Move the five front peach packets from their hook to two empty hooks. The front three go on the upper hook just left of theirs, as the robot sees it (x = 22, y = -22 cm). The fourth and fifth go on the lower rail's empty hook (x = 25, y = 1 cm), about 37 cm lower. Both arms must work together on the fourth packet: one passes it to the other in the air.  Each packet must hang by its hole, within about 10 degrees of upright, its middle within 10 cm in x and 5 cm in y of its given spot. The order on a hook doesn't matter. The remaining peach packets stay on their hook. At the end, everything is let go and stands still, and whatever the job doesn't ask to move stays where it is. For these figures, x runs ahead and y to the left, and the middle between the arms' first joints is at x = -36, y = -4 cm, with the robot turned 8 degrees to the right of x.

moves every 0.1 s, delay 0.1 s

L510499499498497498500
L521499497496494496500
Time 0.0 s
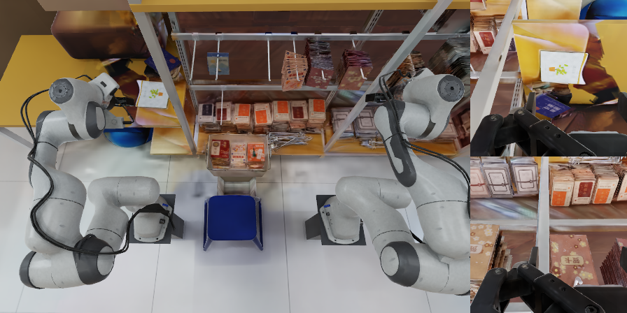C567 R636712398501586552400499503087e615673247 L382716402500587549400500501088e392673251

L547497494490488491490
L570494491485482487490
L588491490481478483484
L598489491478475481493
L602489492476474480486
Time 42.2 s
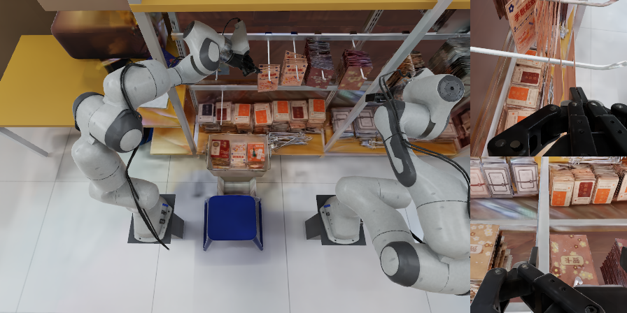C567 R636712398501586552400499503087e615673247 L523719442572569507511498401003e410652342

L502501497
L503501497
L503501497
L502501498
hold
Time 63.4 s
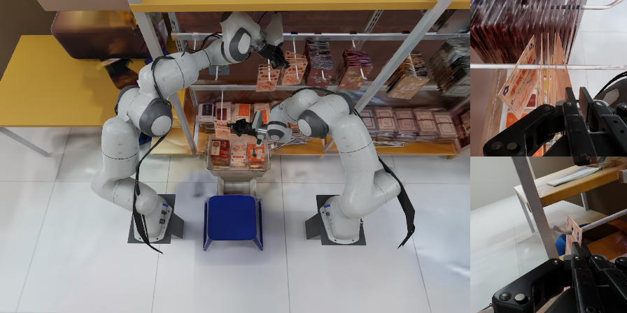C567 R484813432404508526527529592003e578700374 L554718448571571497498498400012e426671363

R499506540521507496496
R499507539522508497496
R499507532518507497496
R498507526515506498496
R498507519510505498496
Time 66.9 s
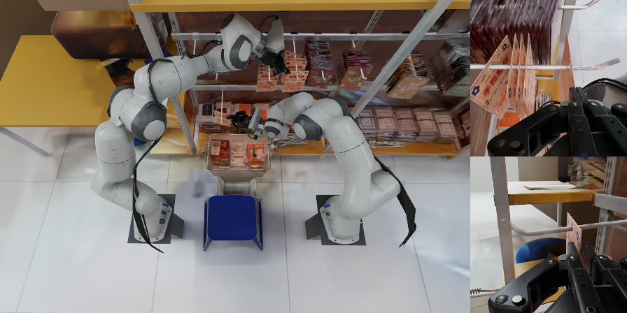C567 R483816447407503536536500593012e577708376 L554718438570571497498498400003e423664357

R522495485 L496497475483500499497
R529488469501498502500 L496492478480499500497
R532480454502496503500 L498488480479499500497
R535472437503494503507 L500484479479500500497
R537466427503493503507 L502481477479501499497
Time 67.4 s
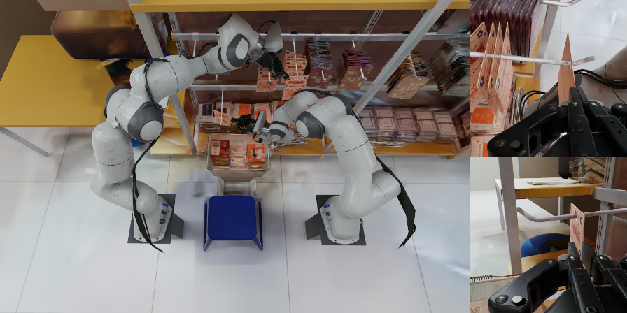C567 R491818440406505535535502594012e579705376 L552717431570570486500481402003e422663356

R542459424503493503511 L502479476482501499497
R546454425503494504505 L501478475484501499497
R556449431503495504507 L496479469489501499497
R565445436503496503500 L490481464493501499497
R572442442503496503507 L475490456500502498497
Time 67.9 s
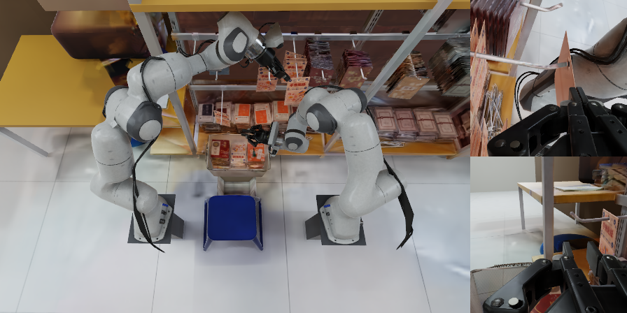C567 R507810416404504527527502596025e587690374 L552712424571567476499466406004e420662354

R576440445503497503500 L460500450506503498497
R575437448502497503506 L443513449514505497497
R572436450502497504500 L432523451521505497497
R562427459501496504505 L431534457521503498497
R553418468500495504500 L434541461520502498497
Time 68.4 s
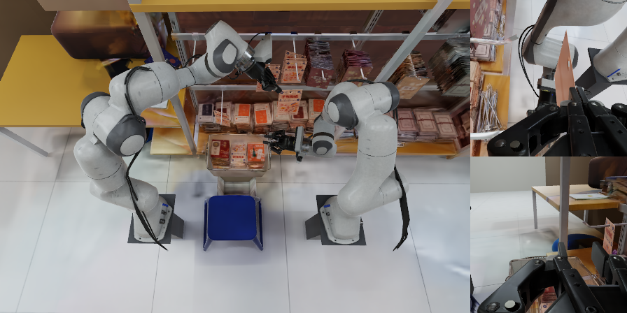C567 R534795398403505522522502598034e601673367 L540713408571567477491476403004e413652339

R541406479498494504500 L444549470514500499497
R533397487496492505500 L454555478510500499497
R522400493496492503500 L464556485506499499497
R514407496496493502500 L472555490504499498497
R499425499498495501500 L481542494503499498497
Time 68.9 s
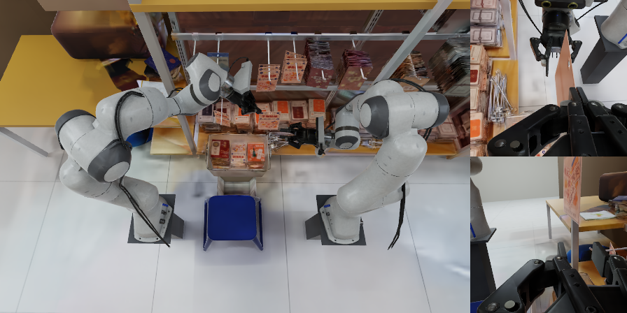C567 R549767394401502514514507599034e614654345 L522733397570570484489489401004e407646321

R487441501499497500500 L488529496502499498497
R483460500 L496513499502499497497
R481473499 L502502501502500497497
R486483500 L505496502502500497497
R491489500 L507494502502499497497
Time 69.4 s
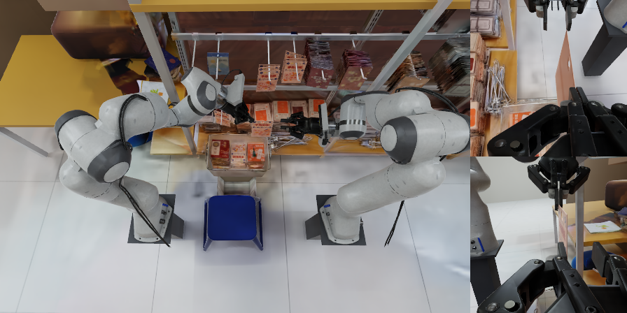C567 R546750395401503510510508599034e619647325 L516745395569571485489489401004e407646321

R495493501 L507493502501499497497
R497493501 L507493502501499497497
R497493502 L506494501
R497493502 L506495500
R497493501 L505496500
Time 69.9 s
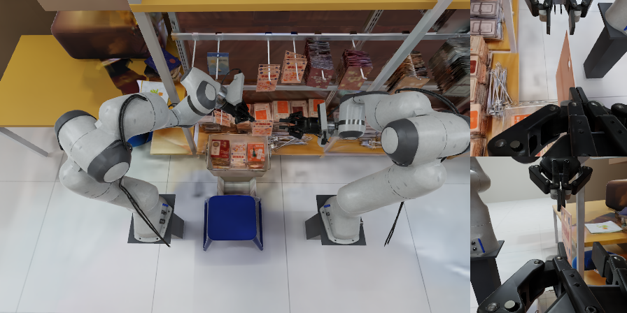C567 R545749395401503510510509599034e619646323 L517744396571569486490490401003e407646320

R497494500 L504498500
R498496500 L502499500
R499498500
hold
hold
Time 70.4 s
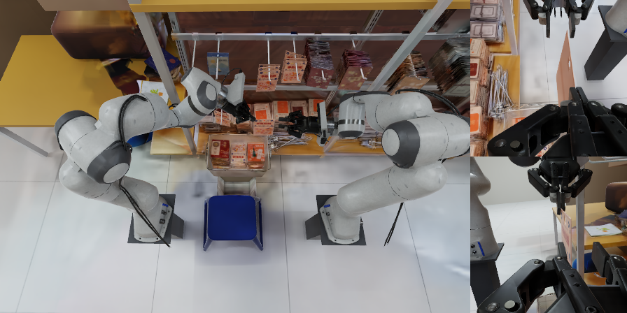C567 R544747395401502510510509599034e619646322 L518743396571569486490491401003e407646320

hold
R497499499
R493498499
R484496499
R477496499
R477497500500499500494
R479499501500499499494
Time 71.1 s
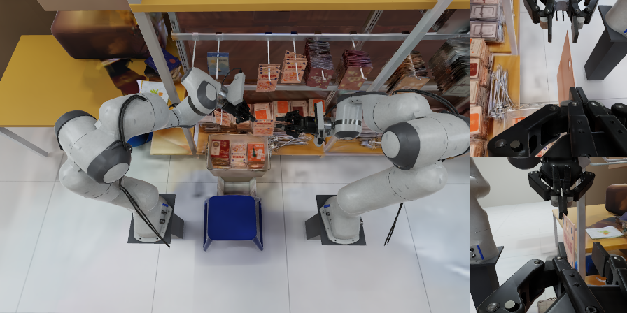C567 R540746394401501511511509599034e618646322 L518743396571569486490491401003e407646320

R488500503500500499494
R494501505
R498501505
R499501505
R499501505
